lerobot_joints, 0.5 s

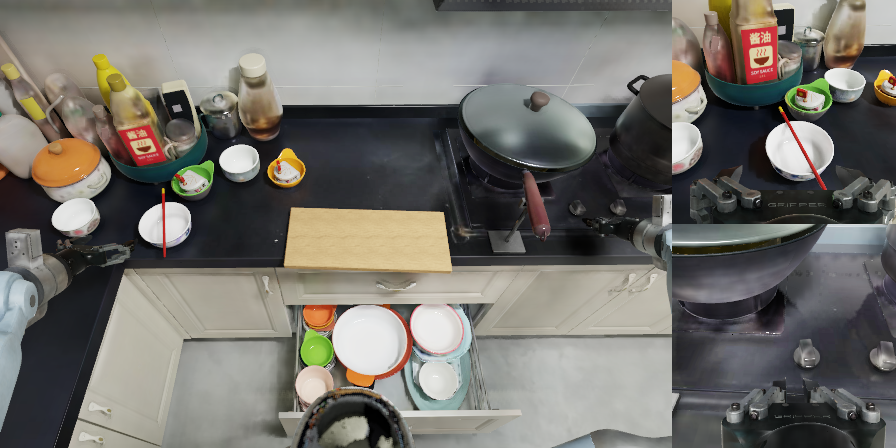R joints -79 -42 12 68 122 -21 -33, 599 -623 66, 71 4 -70, 6 -100 0, 19. L joints 37 54 2 -104 -125 24 22, 477 492 167, 79 -7 -61, -9 -100 0, 99. Camera 2 18 891, 58 0 -82, 0 -100 0
{"right_j1.pos": -78.9, "right_j2.pos": -42.4, "right_j3.pos": 12.1, "right_j4.pos": 68.5, "right_j5.pos": 121.8, "right_j6.pos": -20.8, "right_j7.pos": -32.8, "right_grip.pos": 18, "left_j1.pos": 37.0, "left_j2.pos": 53.7, "left_j3.pos": 1.8, "left_j4.pos": -103.9, "left_j5.pos": -125.4, "left_j6.pos": 24.3, "left_j7.pos": 21.8, "left_grip.pos": 96}

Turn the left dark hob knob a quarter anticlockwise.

{"right_j1.pos": -79.3, "right_j2.pos": -42.8, "right_j3.pos": 11.2, "right_j4.pos": 68.5, "right_j5.pos": 122.4, "right_j6.pos": -20.0, "right_j7.pos": -33.2, "right_grip.pos": 17, "left_j1.pos": 37.0, "left_j2.pos": 53.7, "left_j3.pos": 1.8, "left_j4.pos": -103.9, "left_j5.pos": -125.4, "left_j6.pos": 24.3, "left_j7.pos": 21.8, "left_grip.pos": 97}
